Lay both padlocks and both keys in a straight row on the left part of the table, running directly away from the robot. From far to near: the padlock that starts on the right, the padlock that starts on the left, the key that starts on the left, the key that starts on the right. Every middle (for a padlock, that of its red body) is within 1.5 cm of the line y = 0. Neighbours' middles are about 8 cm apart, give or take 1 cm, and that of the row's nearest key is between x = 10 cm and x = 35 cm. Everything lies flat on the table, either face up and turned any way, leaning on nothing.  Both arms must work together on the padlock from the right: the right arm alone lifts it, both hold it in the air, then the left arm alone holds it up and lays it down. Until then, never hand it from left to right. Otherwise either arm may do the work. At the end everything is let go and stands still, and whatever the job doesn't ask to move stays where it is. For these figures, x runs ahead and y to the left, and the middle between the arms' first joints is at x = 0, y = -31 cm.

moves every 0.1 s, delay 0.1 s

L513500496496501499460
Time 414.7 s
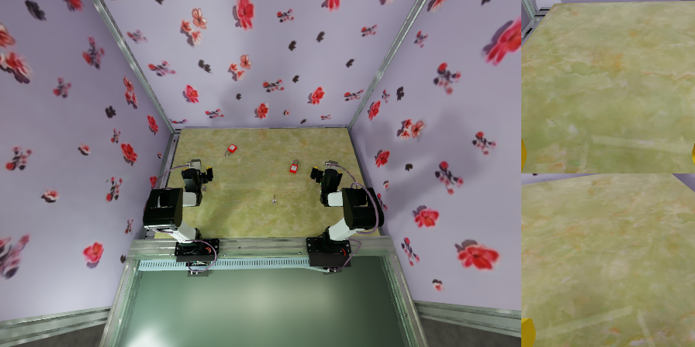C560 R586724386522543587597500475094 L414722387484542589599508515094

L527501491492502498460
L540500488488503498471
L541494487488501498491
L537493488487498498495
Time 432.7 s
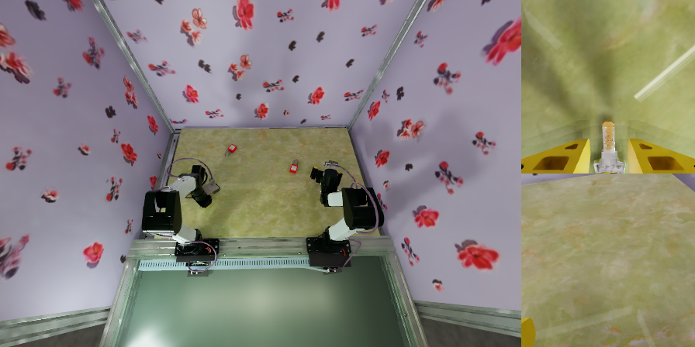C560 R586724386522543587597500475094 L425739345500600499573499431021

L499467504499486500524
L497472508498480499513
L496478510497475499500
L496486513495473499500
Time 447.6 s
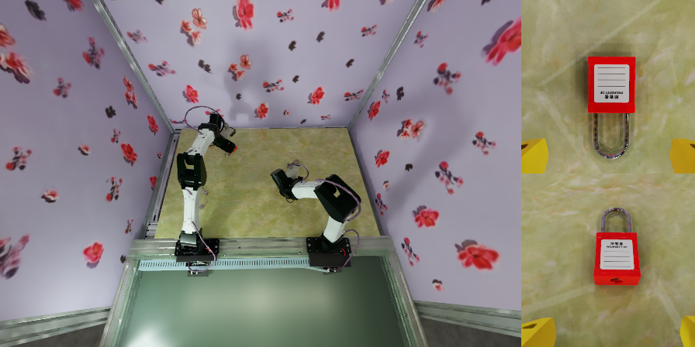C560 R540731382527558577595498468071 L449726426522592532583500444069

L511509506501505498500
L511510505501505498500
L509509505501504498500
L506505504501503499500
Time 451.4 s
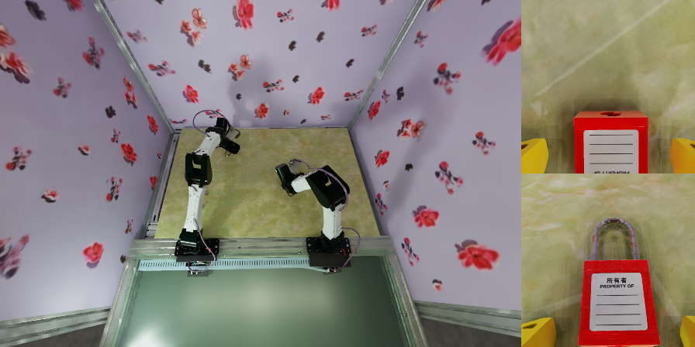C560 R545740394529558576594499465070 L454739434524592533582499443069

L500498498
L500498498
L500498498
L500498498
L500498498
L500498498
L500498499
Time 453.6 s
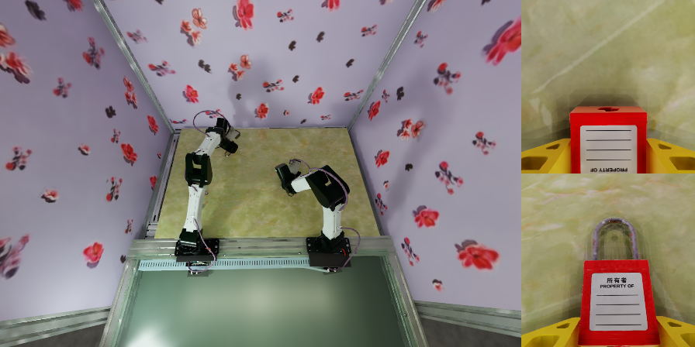C560 R545740394528558576594499466039 L454740433523592531583498444038

R493459499500481501490 L496457496501478500490
R486458498502478501490 L490455488502474500490
R478464496502476500490 L485456481503471500490
R469478493501474500490 L480466476503470501490
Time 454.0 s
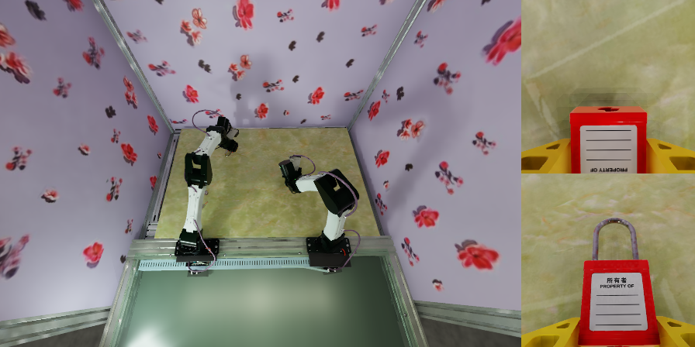C560 R542731395515559579598499481038 L453735429517593531591497459038

R464487491500473500490 L478473483507469501490
R460488491501472501490 L478479486508469501490
R455485492503471502490 L478482486509469501490
R452482493505471504490 L479481487509469501490
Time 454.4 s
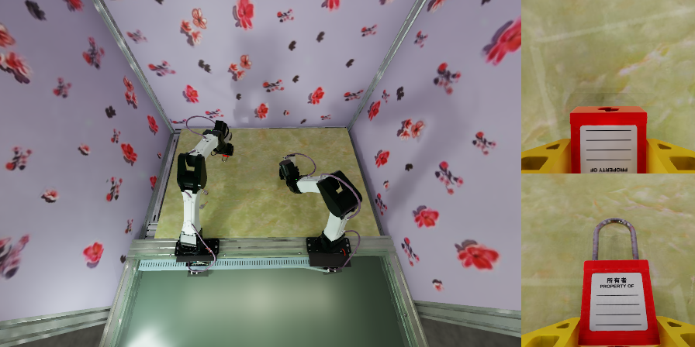C560 R534731393498563577600496505038 L447732418506595531599498485038

R452481495506471505490 L479479487510468502490
R451480496506471505490 L478477487510468502490
R450481496506471505490 L478478486510468502490
R448481497506471506490 L476480484509468502490
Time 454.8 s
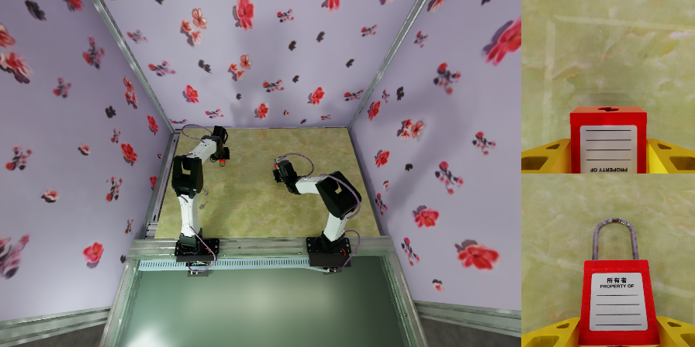C560 R523731390479565573595497530038 L442732410495595532599501513038

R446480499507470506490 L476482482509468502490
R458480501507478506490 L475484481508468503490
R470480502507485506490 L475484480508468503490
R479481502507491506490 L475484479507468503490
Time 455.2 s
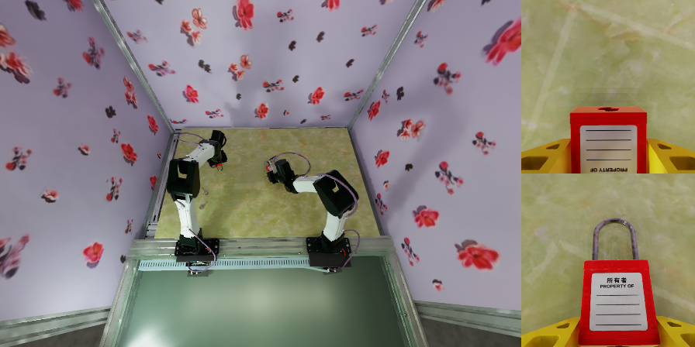C560 R513731389463565566587498550038 L436731402485594530592502540038

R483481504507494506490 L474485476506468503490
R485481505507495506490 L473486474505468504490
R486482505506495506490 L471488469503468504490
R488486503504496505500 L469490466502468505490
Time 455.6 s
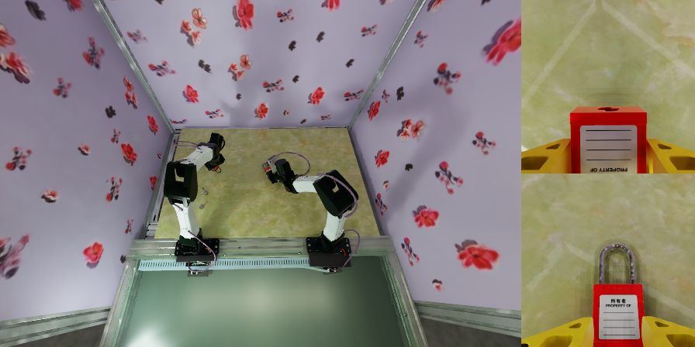C560 R511729389459562567585499553027 L432729396477593529577500564038

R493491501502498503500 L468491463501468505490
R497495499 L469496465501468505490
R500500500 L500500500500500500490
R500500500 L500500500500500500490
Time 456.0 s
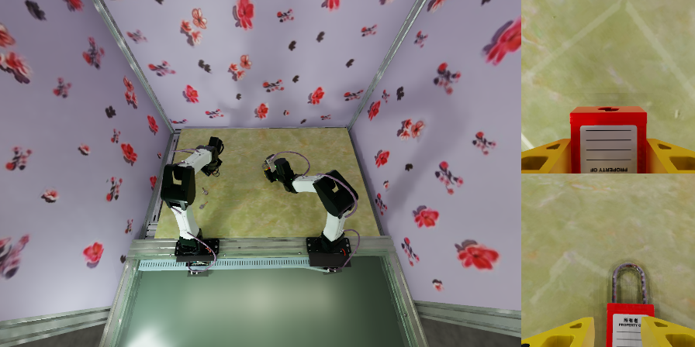C560 R508727390455559567583500556026 L428729389470593522559499581038

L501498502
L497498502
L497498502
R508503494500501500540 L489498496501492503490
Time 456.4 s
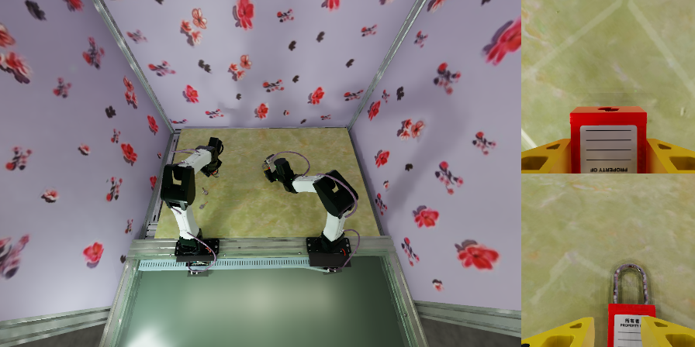C560 R508727390455559567583500556026 L428730388471593522560500580038

R514506487500502500540 L482498490501485504490
R521510479500502499524 L475502484501479505490
R526511474499503499500 L472506480500476507490
R521503482501503500500 L473506481499480508490
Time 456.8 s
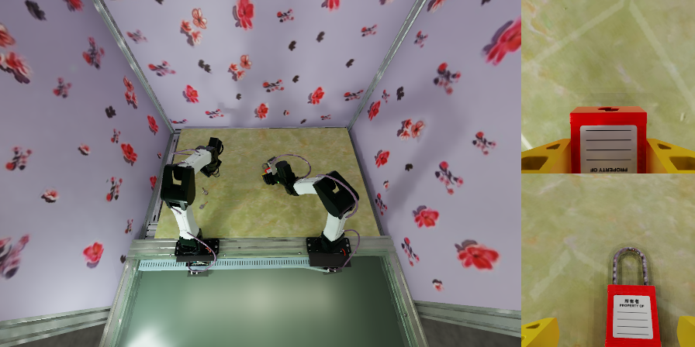C560 R511730386455560566583500556068 L427730387470593521552497585038

R518498487502504501500 L476505485499484508490
R517498490502504501500 L479506486498488507490
R519500488501504500500 L481508486497490507490
R518502489501504500500 L481509487496491507490
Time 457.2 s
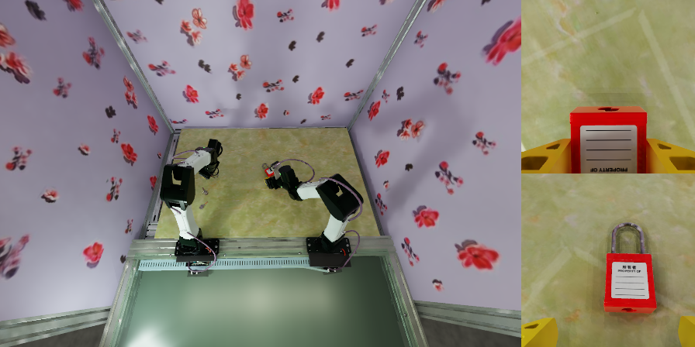C560 R513731382455560567583500556068 L425731386467592519542496591038

R516501491501504500500 L482508489497492507490
R513500494500503500500 L483510489496494507490
R512499496500503500500 L483512489496495507490
R510498497500503500500 L484513490496496506490
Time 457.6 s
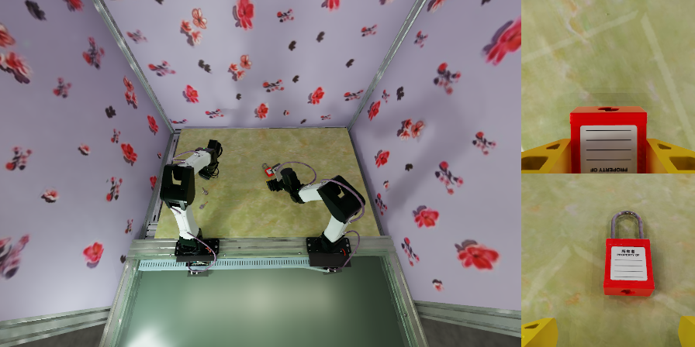C560 R515731379455559567583500556068 L424732385466592518537496593038

R511500497500503500500 L484514491496496506490
R511500497500504499500 L484514492496496506490
R511501497500504499500 L485513494497496506490
R510501498500503499500 L486512494497496506490
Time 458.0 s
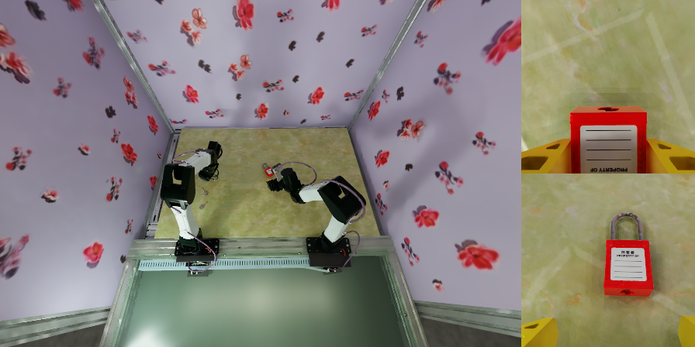C560 R516731379455559567583500556068 L423734384465592516537498593038

R508501500500503500500 L486509494498497506490
R506501501 L486508494498497506490
R504500502 L486507494498497506490
R502499501 L486506495498497506490
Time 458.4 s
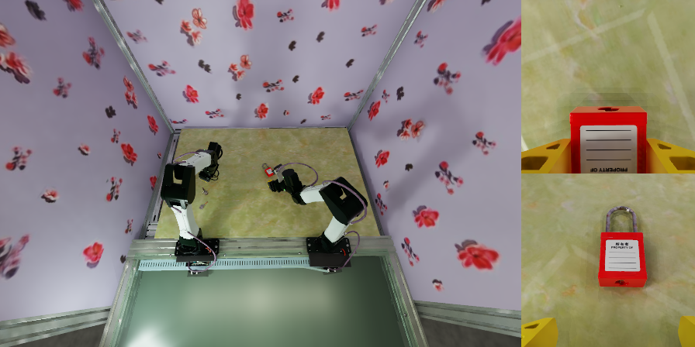C560 R517731378456559568584500555068 L423735383465592515537498593038

L487505495498497505490
L491504496498498504490
L495502498
hold
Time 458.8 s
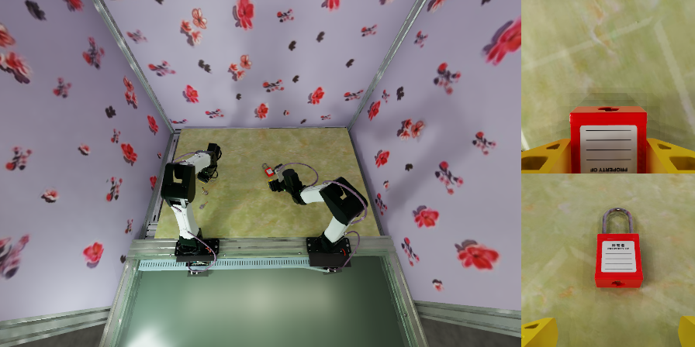C560 R518731378457559568584500554068 L420737382460591513535501594038

hold
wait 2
R496505507 L501501500
R493510514499501499500 L501503500
R490514519 L501503500
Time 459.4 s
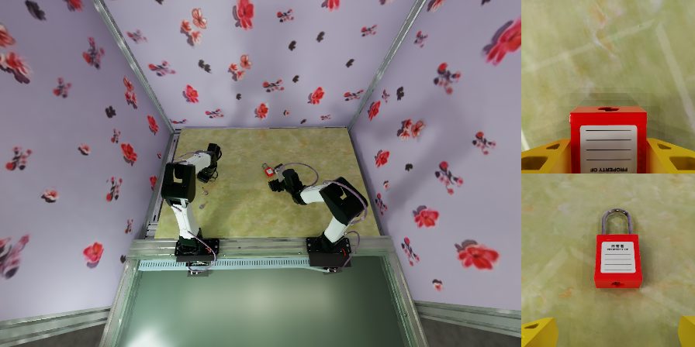C560 R518731379457558569585500553068 L419737382459590513534502594038

R488518522 L501504500
R489516520499501500500 L501504500
R491511515 L501503499
R491509513 L501502499
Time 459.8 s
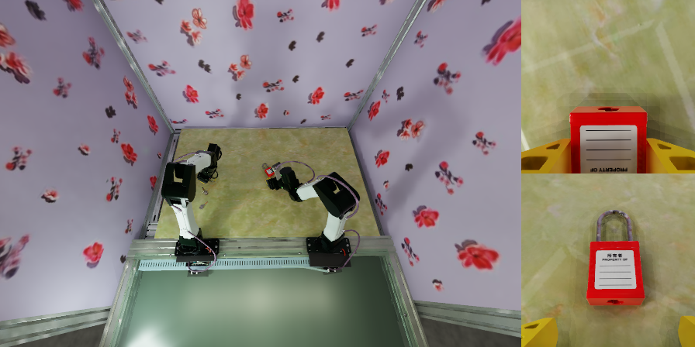C560 R516735383458559568585500553068 L419737382459590513534502594038

R492509513 L501502499
R491511513 L501502499
R492513512 L501502499
R492513512 L501502499
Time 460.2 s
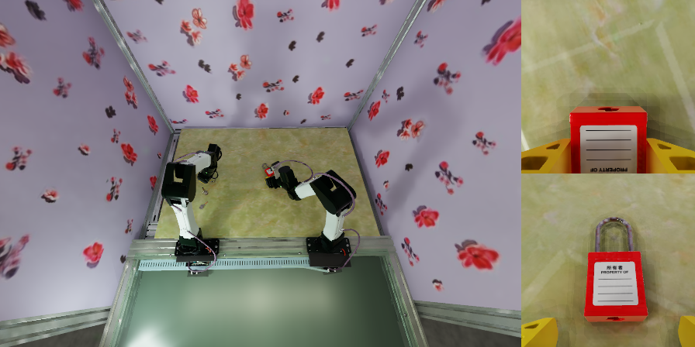C560 R514736386457559569585500552068 L419738382459590513534502594038

R492512512
R493511510
R495509508
R496509506
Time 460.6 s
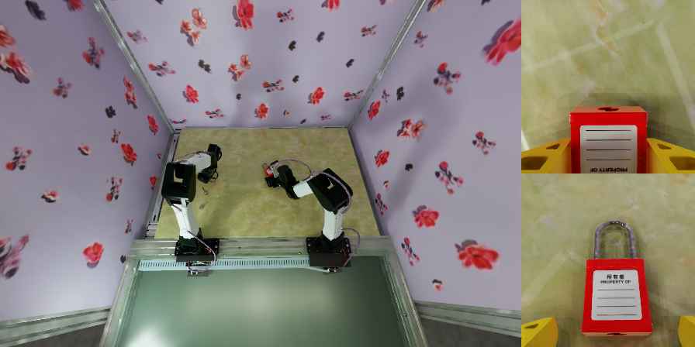C560 R513737387457559569585500552068 L419738382459590513534502594038

R496509506
R496509505
R496509505
R497507503
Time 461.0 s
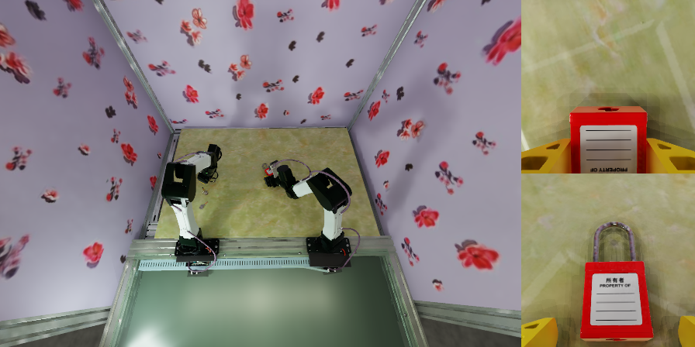C560 R513738388458559569585500552068 L419738382459590513534502594038

R498504502
hold
hold
hold
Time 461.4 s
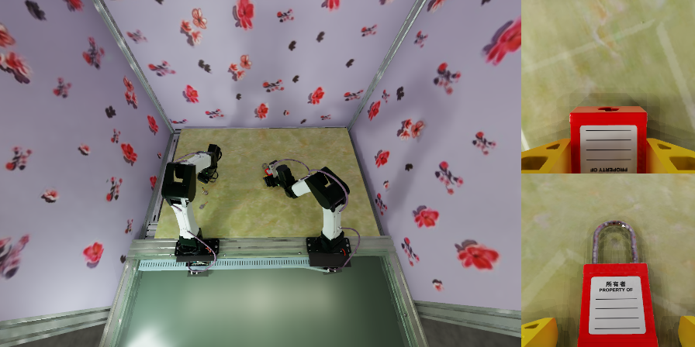C560 R512739389458559569585500552068 L419738382459590513534502594038

hold
L500502500
L500504500
R500501499500500499460 L501503500500500500515
R500501499500500499460 L501502501500500500515
R500500499500500499476 L501500501501500499512
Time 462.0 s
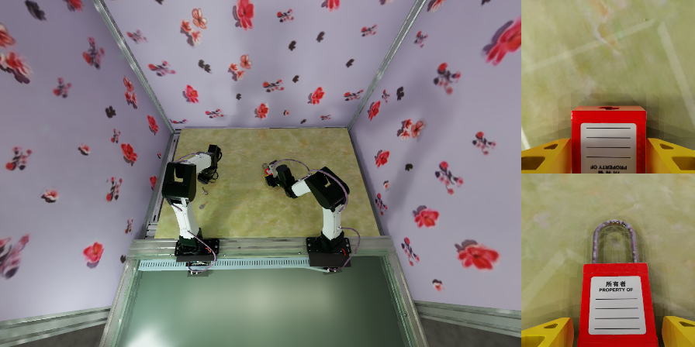C560 R512739389458559569585500552044 L419739382459591512534502594046

R500501499500500499488
R500500499500500499488
R500500499500500499488
R500490499 L505489498
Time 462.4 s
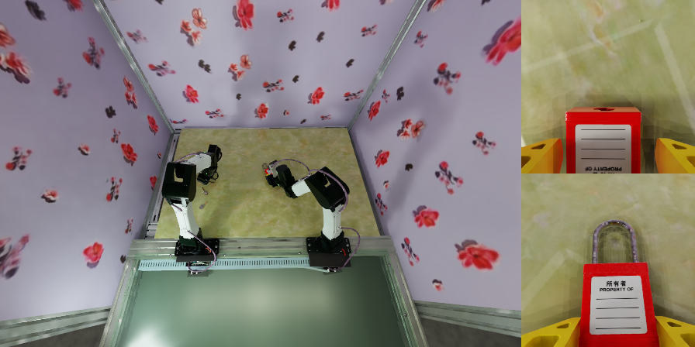C560 R512739389458559569585500552038 L419739383460590513534501594052

R500479499 L509477496
R495470498500498500490 L513469495497499493519
R491460497500497500490 L518461495495499487519
R480457496502491502490 L524455499495499481510
R469458494503485502490 L526455497494498477500
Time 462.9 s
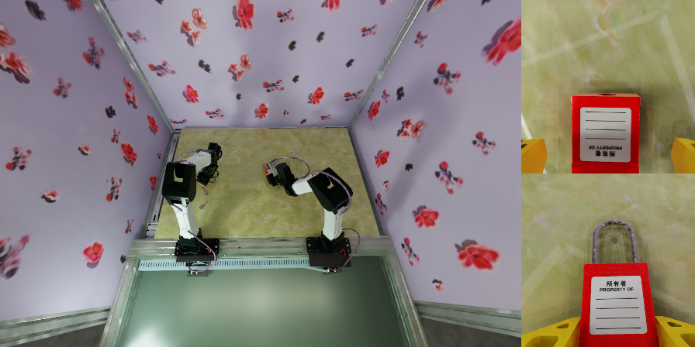C560 R512736389460562567586500552038 L422736382464593510533503594070

R461469489503480502490 L529459494492498475500
R456478485502476502490 L529463492491498474500
R450483482501473503490 L531467492490498474500
R446486482501470503490 L533471492489498474500
